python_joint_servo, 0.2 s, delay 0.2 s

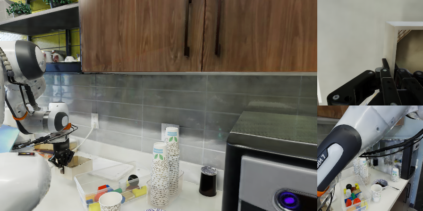R joints 64 34 -19 -104 12 136 124, 452 469 111, 2 -1 -100, 100 8 2, 7. Camera -68 -408 561, 84 52 -12, 53 -85 2
arm.servo_j([1.113, 0.600, -0.335, -1.822, 0.207, 2.376, 2.170])
arm.gripper.move(0.007)

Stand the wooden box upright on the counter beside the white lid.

arm.servo_j([1.076, 0.762, -0.297, -1.742, 0.246, 2.457, 2.149])
arm.gripper.move(0.000)
